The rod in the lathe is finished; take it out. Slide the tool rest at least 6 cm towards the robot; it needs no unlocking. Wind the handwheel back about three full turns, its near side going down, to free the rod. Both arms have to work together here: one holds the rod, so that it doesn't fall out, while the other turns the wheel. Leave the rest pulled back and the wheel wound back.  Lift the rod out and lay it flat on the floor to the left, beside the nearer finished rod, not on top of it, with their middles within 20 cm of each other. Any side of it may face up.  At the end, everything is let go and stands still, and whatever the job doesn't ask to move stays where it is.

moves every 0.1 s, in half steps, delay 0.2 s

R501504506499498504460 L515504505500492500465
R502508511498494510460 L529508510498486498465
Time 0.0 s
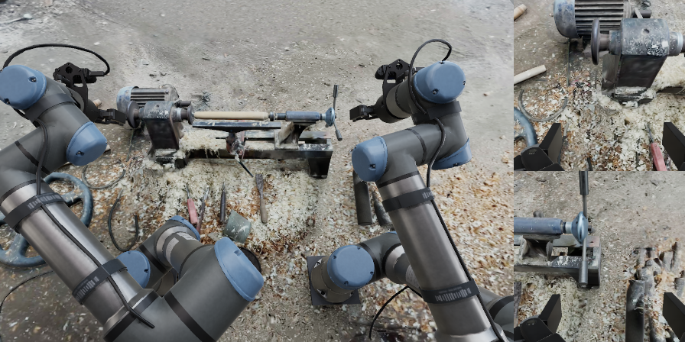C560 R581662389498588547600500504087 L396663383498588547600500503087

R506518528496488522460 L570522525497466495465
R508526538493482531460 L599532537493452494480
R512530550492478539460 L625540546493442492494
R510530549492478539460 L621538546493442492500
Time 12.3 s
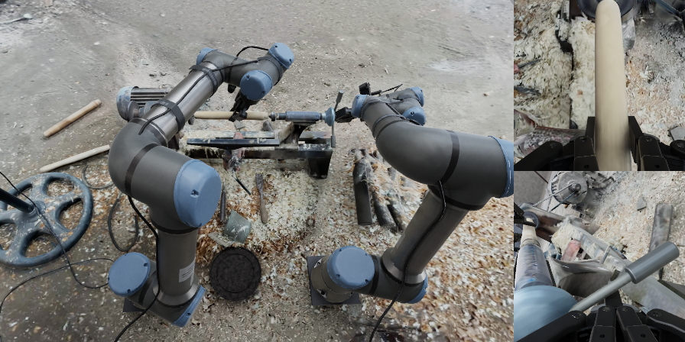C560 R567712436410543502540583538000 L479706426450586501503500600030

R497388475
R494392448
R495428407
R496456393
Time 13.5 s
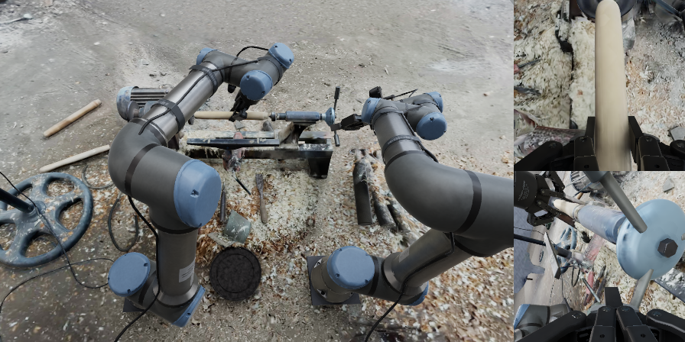C560 R566700409409542502540583538000 L479706426450586501503500600030

hold
hold
hold
R510498500 L500498500498500498490
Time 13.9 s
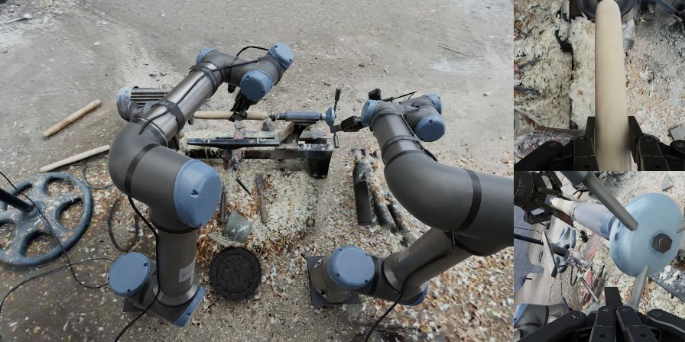C560 R566701409409542502540583538000 L479706426450586501503500600030

R520494500 L500496500499500496490
R549482502 L500490500500500492490
R569474504 L500486500500500488490
R583466503 L500482500501500486490
R582464501 L502482498500500488490
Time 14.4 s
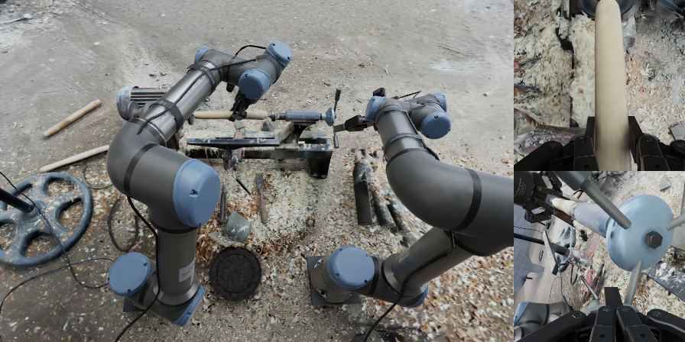C560 R573699410410542502540583538000 L479705426453588501503500600030

R570468498 L506482499500500490490
R557474500 L509484498500500490490
R537484499 L510478500501500494490
R525488499 L510474500
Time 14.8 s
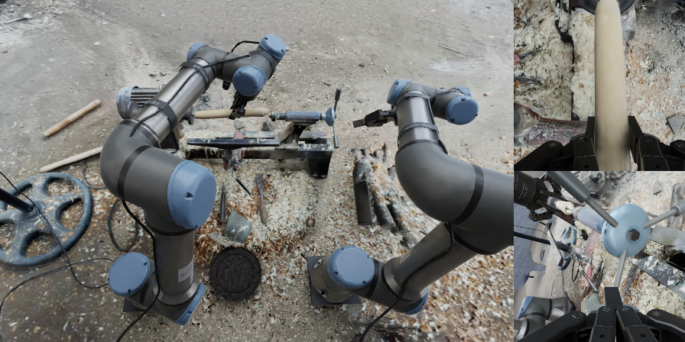C560 R586693409409542502540583538000 L479702426460592500503501600030

R511494498 L508466502502500502490
R504498499 L506464501499500504490
L505430507500500512490
L504402511500500520490
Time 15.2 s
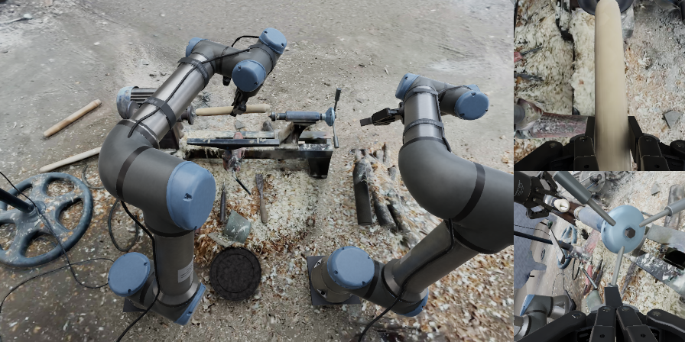C560 R589691409409542502540583538000 L481697426460592501503500600030

L458404524502496519490
L410432530501494513490
L361470539499490504490
L351486537500492502490
